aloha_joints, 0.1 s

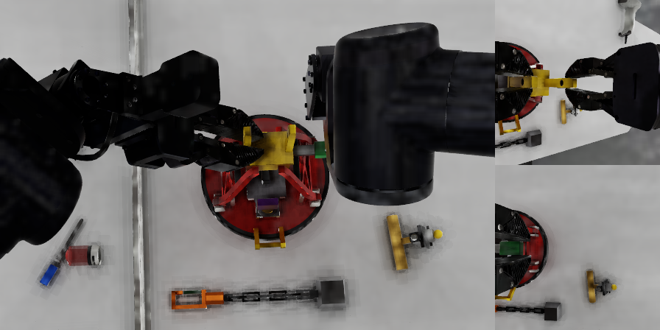R joints -95 -25 111 -97 130 -63 -33, 449 -115 184, 1 0 -100, -100 2 -1, 18. L joints -43 32 -52 -97 10 37 -59, 452 -10 209, -2 -70 -72, -100 2 0, 12. Camera 203 11 1071, 25 -2 -97, -8 -100 0
[-0.744, 0.562, -0.900, -1.691, 0.175, 0.654, -1.035, 0.12, -1.661, -0.430, 1.946, -1.690, 2.261, -1.104, -0.572, 0.18]

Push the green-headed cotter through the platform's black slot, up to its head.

[-0.744, 0.562, -0.900, -1.691, 0.175, 0.655, -1.035, 0.00, -1.654, -0.413, 1.934, -1.677, 2.253, -1.111, -0.567, 0.00]
